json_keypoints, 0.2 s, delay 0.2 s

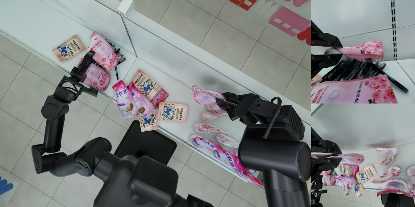R 445 -81 359, 13 42 -90, -98 17 -7, 10. L 378 550 105, 96 12 -23, -25 15 -96, 17. Camera 265 93 989, 7 4 -100, 51 -86 0
{"right": {"points": [428.3, -131.8, 466.6, 459.4, -83.6, 360.1, 429.6, -78.6, 358.0]}, "left": {"points": [262.1, 535.2, 132.6, 373.1, 553.0, 86.9, 382.5, 547.3, 122.5]}}

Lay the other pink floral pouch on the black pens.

{"right": {"points": [428.1, -131.7, 466.4, 454.1, -82.8, 359.5, 434.4, -79.4, 358.1]}, "left": {"points": [262.6, 534.1, 120.9, 375.6, 550.5, 82.7, 380.8, 547.4, 101.8]}}
